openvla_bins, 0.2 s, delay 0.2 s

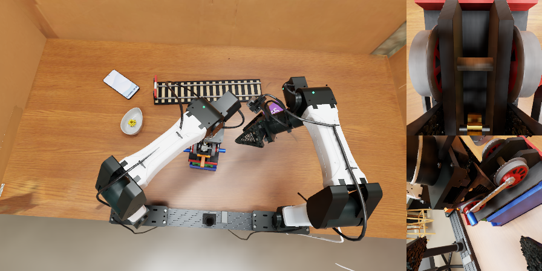R 124 -3 695, -80 30 52, 40 -38 84, 84. L 11 -2 770, 0 16 99, 99 12 -2, 44. Camera 901, 1 -31 -95

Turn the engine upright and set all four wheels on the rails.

123 124 125 103 133 141 230 121 132 120 130 141 116 76
